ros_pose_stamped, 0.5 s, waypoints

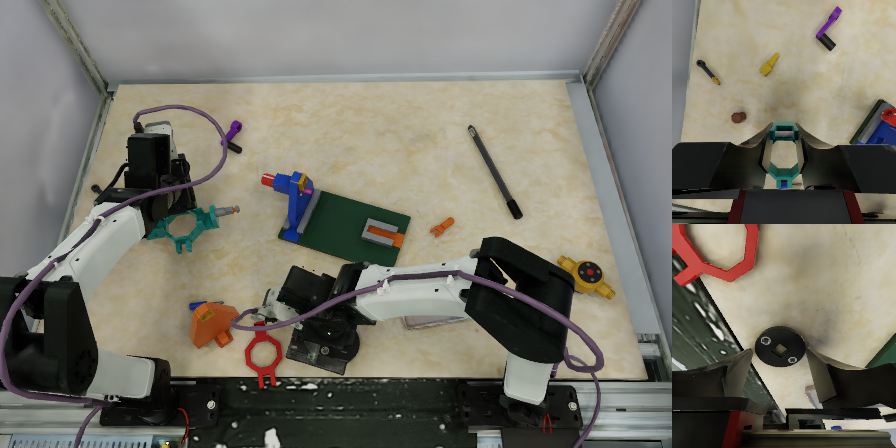R 112 3 17, 6 26 -96, 98 -22 0, 86. L 364 301 111, 69 14 -71, 20 -98 0, 32. Camera -167 -35 953, 49 4 -87, 1 -100 -4
right_pose: {position: {x: 0.1120, y: 0.0033, z: 0.0170}, orientation: {x: -0.774, y: -0.619, z: -0.106, w: 0.086}}
right_gripper: {position: 0.0860}
left_pose: {position: {x: 0.3643, y: 0.3007, z: 0.1115}, orientation: {x: -0.920, y: -0.092, z: -0.380, w: 0.037}}
left_gripper: {position: 0.0320}

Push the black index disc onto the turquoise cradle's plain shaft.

right_pose: {position: {x: 0.1121, y: 0.0034, z: 0.0171}, orientation: {x: -0.774, y: -0.619, z: -0.106, w: 0.086}}
right_gripper: {position: 0.0357}
left_pose: {position: {x: 0.3612, y: 0.2974, z: 0.1138}, orientation: {x: -0.923, y: -0.087, z: -0.373, w: 0.031}}
left_gripper: {position: 0.0000}
